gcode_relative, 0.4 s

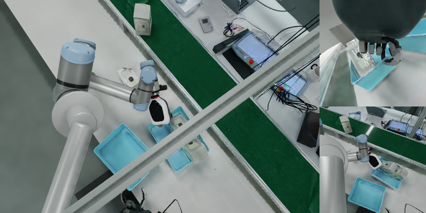R -27 -12 138, 31 95 3, -95 30 7, 96, tips 39 54 200, 47 167 207, 32 113 125, 3 132 142, -23 143 118. L 323 272 90, 0 0 -100, 4 -100 0, 2, tips -17 110 182, -19 125 188, -19 114 125, -3 124 104, 16 127 84. Camera 152 3 1516, 14 23 -96, 86 -51 0

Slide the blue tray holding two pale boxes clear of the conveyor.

T1 G91 G1 X0.0 Y-0.1 Z0.0
T2 G91 G1 X-0.9 Y15.4 Z-0.1 A-0.1 B0.1 C0.1 S0.0
